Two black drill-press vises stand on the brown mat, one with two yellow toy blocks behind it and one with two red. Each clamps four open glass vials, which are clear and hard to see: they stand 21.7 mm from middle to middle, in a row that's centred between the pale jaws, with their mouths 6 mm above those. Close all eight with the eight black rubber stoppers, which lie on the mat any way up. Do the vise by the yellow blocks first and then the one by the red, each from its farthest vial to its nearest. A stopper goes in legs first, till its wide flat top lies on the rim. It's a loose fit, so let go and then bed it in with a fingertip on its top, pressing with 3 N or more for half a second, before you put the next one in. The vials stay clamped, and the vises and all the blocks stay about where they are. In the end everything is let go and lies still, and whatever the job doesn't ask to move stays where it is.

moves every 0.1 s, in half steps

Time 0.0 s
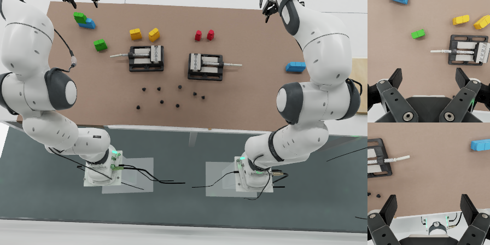C571 R603705438501600492599498485088e599651326 L398701454499600505600501506088e396652331

L513500493498498499460
L526500487497494497460
L557510471492488492460
L584522456489482488462
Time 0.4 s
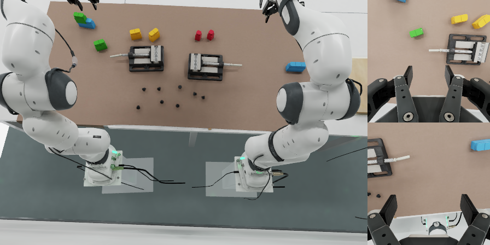C571 R603705438501600492599498485088e599651326 L402702452500600504600500509052e396652331

L617546440484474483477
L636566427481470482488
L646590414479468481500
L648604407477466483500
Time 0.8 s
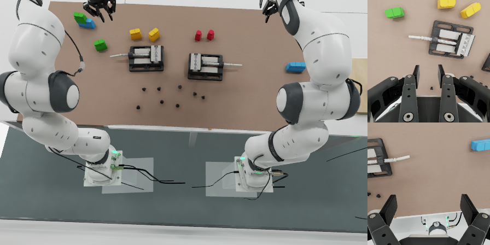C571 R603705438501600492599498485088e599651326 L421712445508599494597493522034e398652331

L646614406479466483500
L644618406480466484500
L642618409480464484500
L640618409478464485500
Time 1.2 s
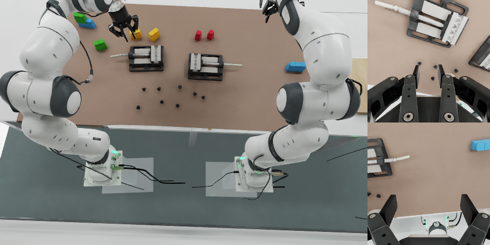C571 R603705438501600492599498485088e599651326 L444730433518597484592490538034e401652329

L639616412476464485500
L639616414476466487500
L641618420474466488500
L644620423472466488500
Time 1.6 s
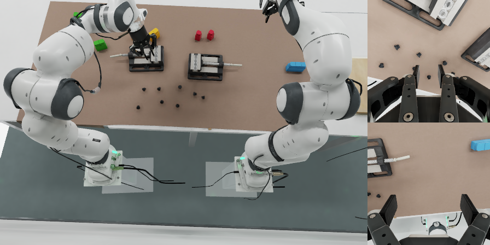C571 R603705438501600492599498485088e599651326 L465747421527593475584490553034e403653330

L647622426470466489500
L647624428471466491500
L632612436471470493500
L622600443474472494500
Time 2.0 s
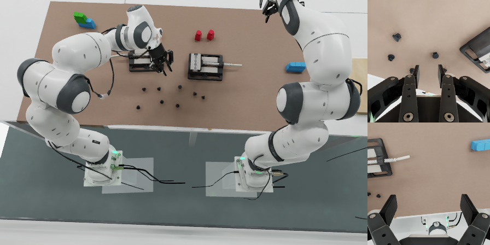C571 R603705438501600492599498485088e599651326 L486765410535587466576495565034e407655338

L598578457478476495500
L581562468482480494500
L558542477486484495500
L544526485491488496500
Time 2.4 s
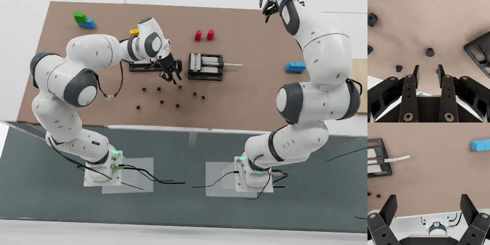C571 R603705438501600492599498485088e599651326 L497775404539583461571499571034e411658345

L529514493494490500500
L522506499498492499500
L518502500498492499500
L517500502500494498500
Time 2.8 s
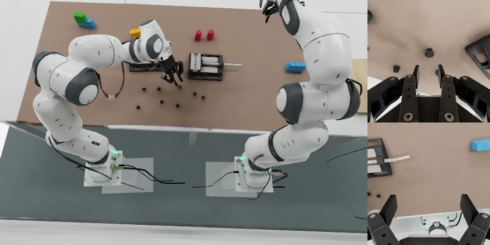C571 R603705438501600492599498485088e599651326 L498777403540583461570500572034e412659346

L515500500498494499500
L515500500
L515500500
L515500500
L515500500
L513500501
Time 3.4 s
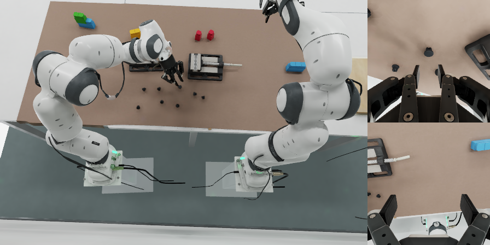C571 R603705438501600492599498485088e599651326 L499777403541582461569500573034e412659346

L511500501
L507500502
L503498503
L501498504
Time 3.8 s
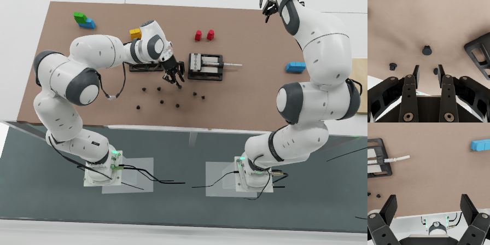C571 R603705438501600492599498485088e599651326 L500777403541582461568500573034e412659347

L499498504
hold
hold
hold
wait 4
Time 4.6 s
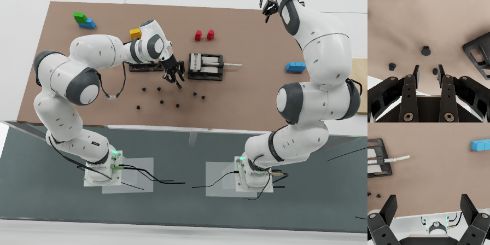C571 R603705438501600492599498485088e599651326 L500777404542582461568500574034e412659347

hold
L497502497
L497504495
L496512493
L496520491
L496526491
L494528493
L495532495
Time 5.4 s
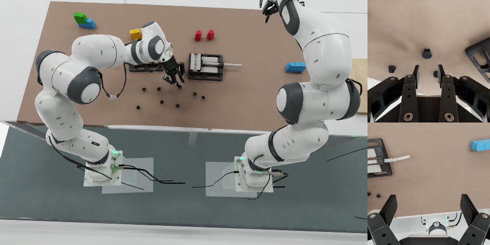C571 R603705438501600492599498485088e599651326 L500780403541582460567502574034e413660348

L495534495
L495532495
L493532496
L492526494
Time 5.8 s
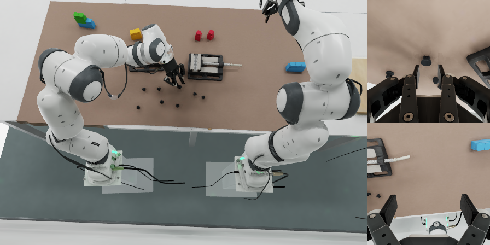C571 R603705438501600492599498485088e599651326 L500784403541582460567503574034e414662350

L492522494505504497500
L492518494505504497500
L492514494506504499500
L492512494
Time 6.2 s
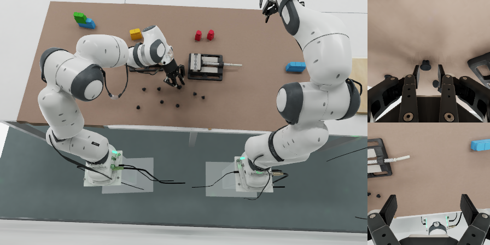C571 R603705438501600492599498485088e599651326 L501786403541582460567502574034e414662352

L490510494
L490508494
L488508495
L488506495
L488506495
L490506494
L490506494
L490506494
L490506494
L490506494
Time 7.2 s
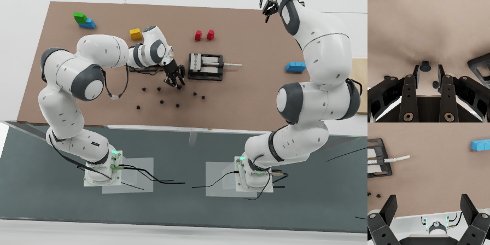C571 R603705438501600492599498485088e599651326 L500786403541582461567502574034e414662352

L490504494
L492502494
L495498495
L497494497
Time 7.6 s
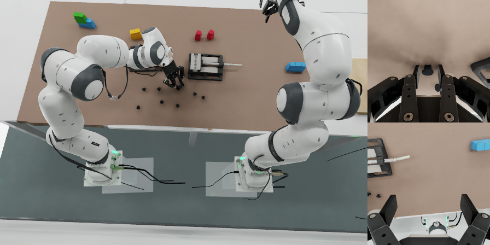C571 R603705438501600492599498485088e599651326 L500788403541583461568501573034e414662352

L498492499
L498492499
L498492499
L498492499
L497494497
L497496497
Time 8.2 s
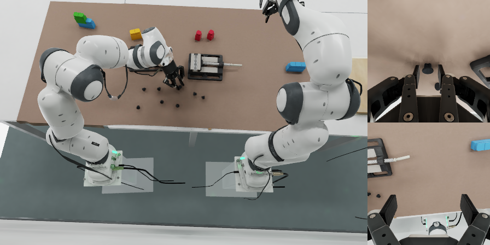C571 R603705438501600492599498485088e599651326 L500787403541583462568500573034e414662351

hold
hold
L500500500498500499466
L500500500498500499466
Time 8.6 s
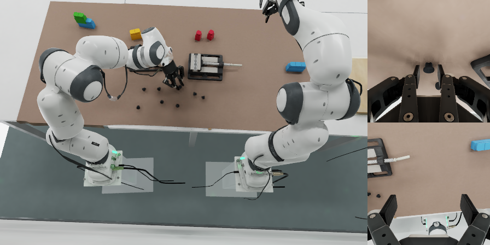C571 R603705438501600492599498485088e599651326 L499787402541583462568500573025e414662350

L500500500498500500467
L498502500500500500483
L498502500500500500483
L498502500500500500483
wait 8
L500492500
L500482500
L491462513500502500490
L483442525500506500490
